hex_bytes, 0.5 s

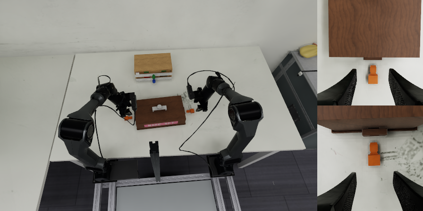R 207 884 493, -21 98 -3, -11 1 99, 52. L -172 851 453, 31 95 4, 12 0 -99, 46. Camera 954, -1 87 49, 100 1 0

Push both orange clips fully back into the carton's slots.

7FB7F48128178048027D25E58148BC7F66E8813881
